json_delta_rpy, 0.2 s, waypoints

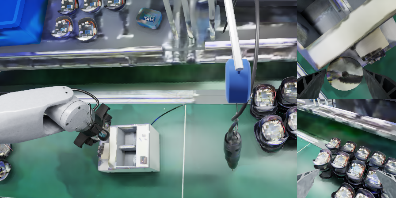R 256 -506 301, 73 39 -56, 48 -88 2, 82. L 328 163 126, -1 0 -100, -85 53 0, 55. Camera 159 -199 966, 30 24 -92, 7 -97 -23

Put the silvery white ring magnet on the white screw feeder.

{"left": {"position": {"x": -0.7, "y": 0.6, "z": -12.7}, "rotation": {"roll": 0.3, "pitch": 0.1, "yaw": 0.1}, "grip": 0.51}}
